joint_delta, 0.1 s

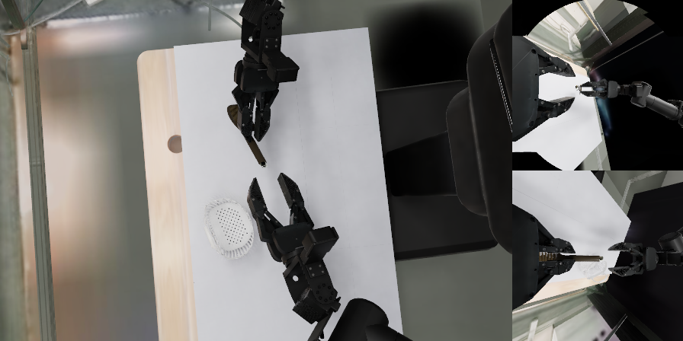R joints -15 -59 60 -94 -2 -18 27, 310 -100 152, 13 79 -60, 94 9 33, 16. L joints 11 38 -29 -105 -9 -13 -37, 283 3 207, 24 -89 -39, -94 -10 -33, 54. Camera 308 35 1031, 0 -7 -100, -100 9 0

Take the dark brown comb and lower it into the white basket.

R492508501516499487510484 L500500500500500500500499
